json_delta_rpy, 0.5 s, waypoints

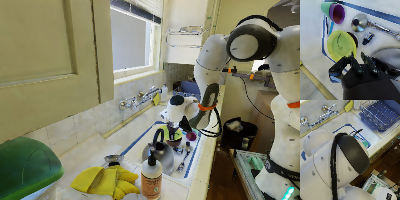R 462 -266 100, 6 -43 -90, -12 89 -44, 34. Camera 416 559 636, 21 -92 -33, -97 -24 3

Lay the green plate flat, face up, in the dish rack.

{"arm": {"position": {"x": 5.4, "y": -16.2, "z": -35.9}, "rotation": {"roll": 0.2, "pitch": -0.3, "yaw": -0.4}, "grip": 0.38}}
